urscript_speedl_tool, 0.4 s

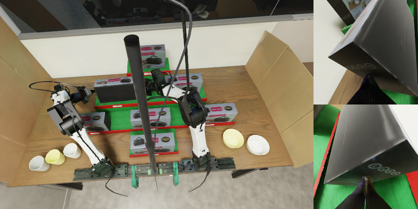R -147 794 642, -86 43 27, 1 -52 85, 0. L -409 788 618, 75 27 61, 43 50 -75, 0. Camera 972, -2 84 54, 100 3 0

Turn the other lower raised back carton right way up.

speedl(in_tool([0.014, -0.011, -0.026, 0.06, 0.04, 0.14]), a=5) # right
rq_move(255) # right
speedl(in_tool([0.015, 0.020, -0.001, -0.06, -0.01, -0.18]), a=5) # left
rq_move(255) # left
